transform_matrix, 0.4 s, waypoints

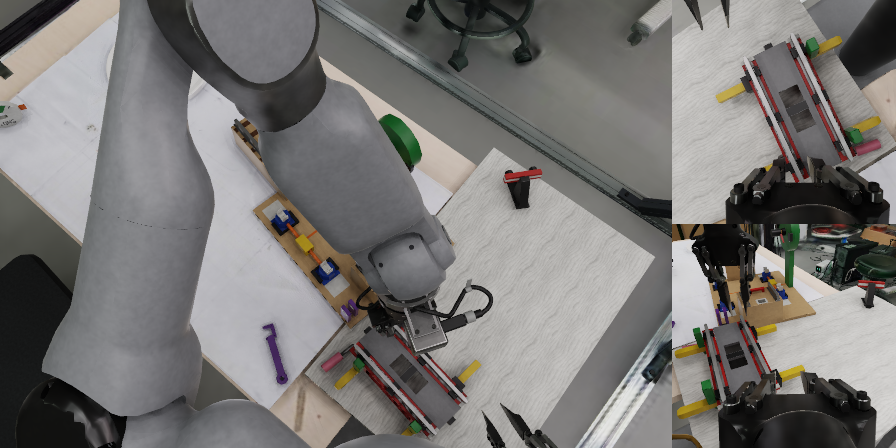R 291 -93 116, 41 71 -57, 86 -50 0, 27. L 302 85 101, -2 -10 -99, -84 54 -4, 24. Camera 91 35 1016, 29 24 -93, 64 -77 0
right matrix: 0.286 0.865 0.413 0.291 0.496 -0.503 0.708 -0.093 0.820 0.002 -0.572 0.116; gripper: 0.027
left matrix: -0.539 -0.842 -0.016 0.302 -0.837 0.538 -0.101 0.085 0.093 -0.041 -0.995 0.101; gripper: 0.024

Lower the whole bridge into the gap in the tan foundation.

right matrix: 0.285 0.865 0.412 0.291 0.496 -0.502 0.709 -0.093 0.820 0.002 -0.572 0.116
left matrix: -0.850 -0.527 0.005 0.286 -0.526 0.848 -0.059 0.063 0.027 -0.053 -0.998 0.097
